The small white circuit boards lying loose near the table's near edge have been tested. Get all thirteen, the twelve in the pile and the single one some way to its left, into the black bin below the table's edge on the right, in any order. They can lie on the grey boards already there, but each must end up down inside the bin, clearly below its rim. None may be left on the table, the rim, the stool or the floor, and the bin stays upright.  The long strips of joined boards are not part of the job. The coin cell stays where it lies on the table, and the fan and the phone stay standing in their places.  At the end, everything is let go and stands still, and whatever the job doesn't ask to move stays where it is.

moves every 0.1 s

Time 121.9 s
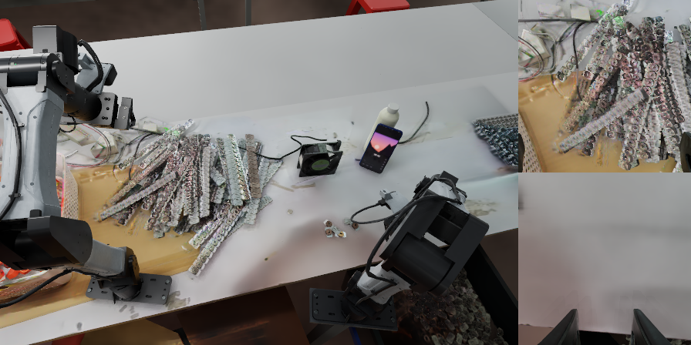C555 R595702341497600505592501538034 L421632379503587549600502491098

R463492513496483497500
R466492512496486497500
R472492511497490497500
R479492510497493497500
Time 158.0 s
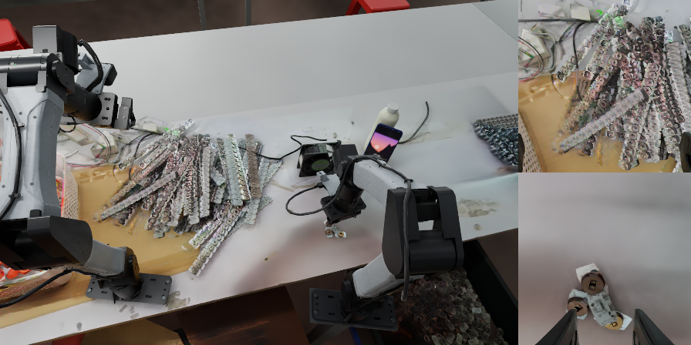C555 R558702353500600499593500538036 L421632379503587549600502491098

R491494503
R492494503
R492495502500498501500
R493495502
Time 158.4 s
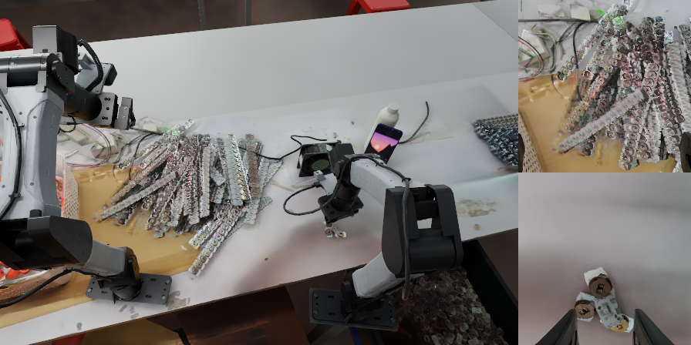C555 R557702353501600499592500539036 L421632379503587549600502491098

R495495502
R496495502
R496495502
R496495502
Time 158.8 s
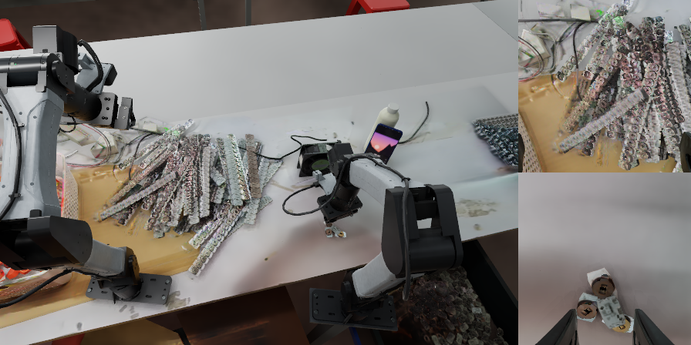C555 R556701353500600499592500539036 L421632379503587549600502491098

R497496502
R499498501
hold
hold
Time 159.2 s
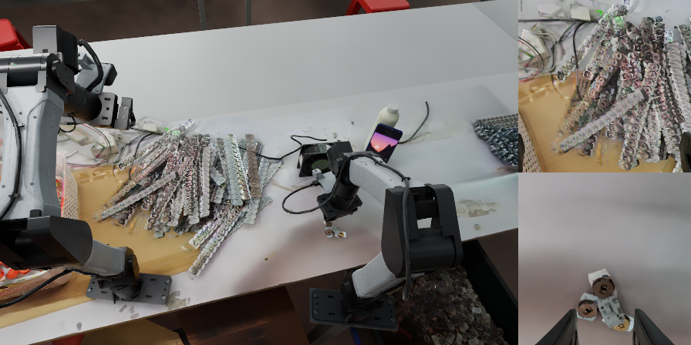C555 R556701354500600499592500540036 L421632379503587549600502491098

hold
hold
hold
R498509501500493500500
R497518502500485500500
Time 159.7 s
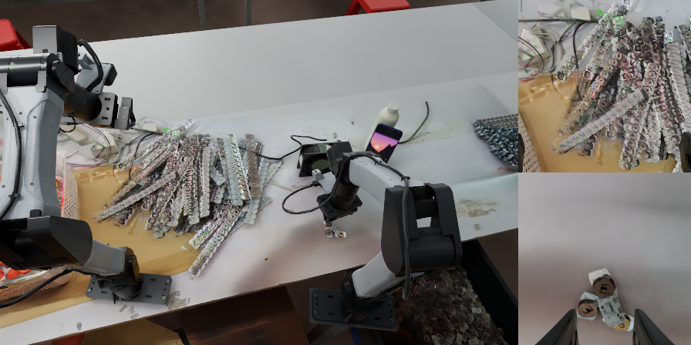C555 R556701353501600498592500540036 L421632379503587549600502491098

R496523502500483500500
R497524501501484500500
R498516501501489500500
R499510501502493500500
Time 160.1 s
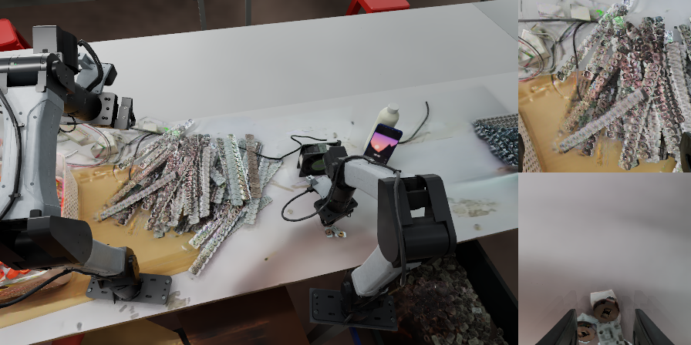C555 R555707354501600497585501552036 L421632379503587549600502491098

R499506500502495500500
R500505499501496500500
R500505497
R500505497
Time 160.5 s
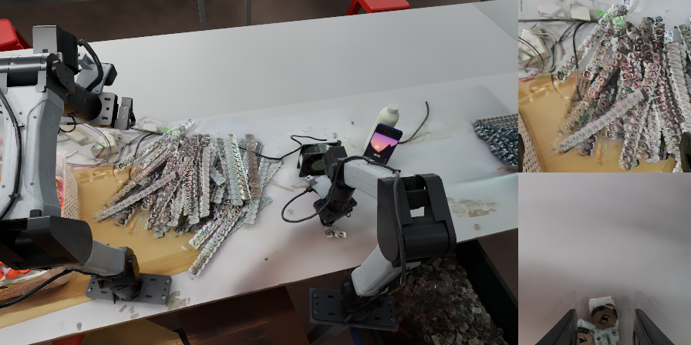C555 R555707355501600498584500555036 L421632379503587549600502491098

R500508497
R500509498
R501510499
R500510500
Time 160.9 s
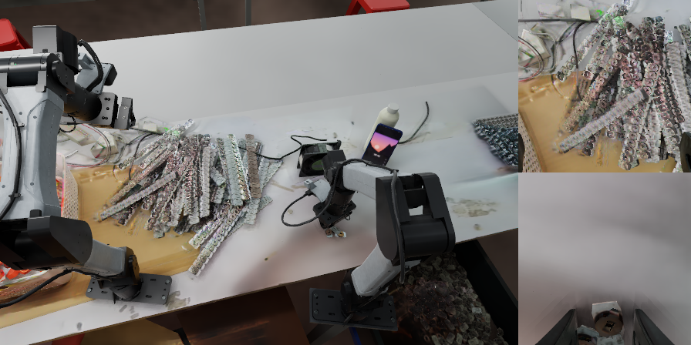C555 R555710353501600498583501556036 L421632379503587549600502491098

R500507501500500500474
R500504501500501500474
R500504499500501501486
R500504498499501501494
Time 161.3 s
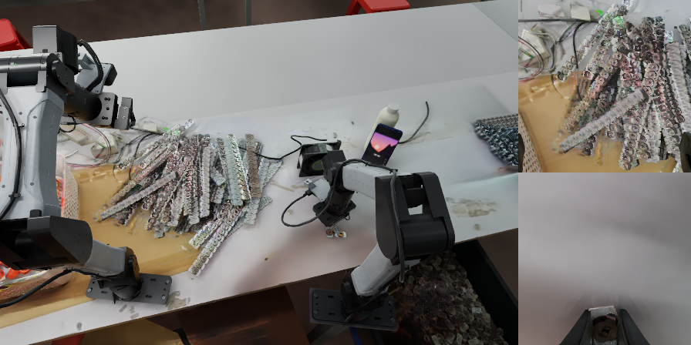C555 R555710354501600499583500556017 L421632379503587549600502491098

R500504498499500501494
R500504498499500501494
R500497498499501501504
R500490498
R501480498
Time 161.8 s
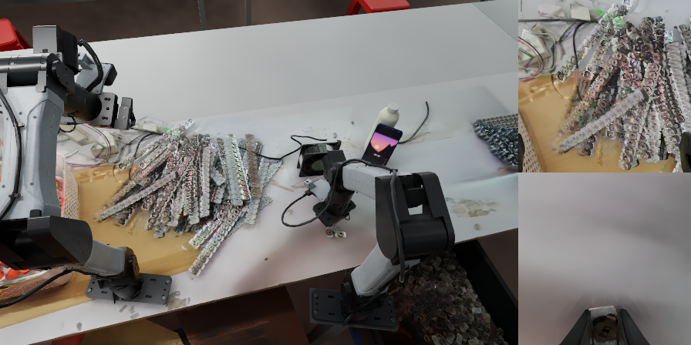C555 R555710354501600498583500556017 L421632379503587549600502491098

R502471499
R506467500
R509469498
R509479495
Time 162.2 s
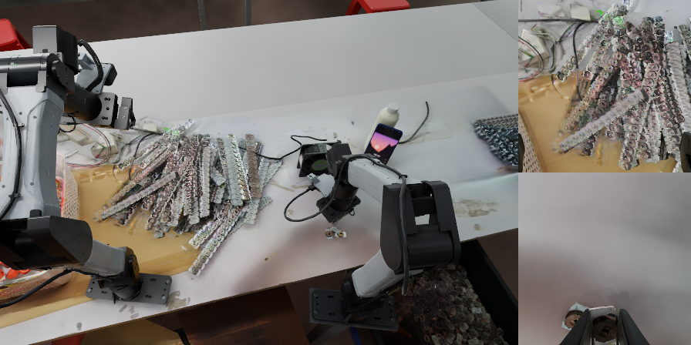C555 R556703354501600500583499556017 L421632379503587549600502491098

R505487495
R501491498
R500492501
R500492502
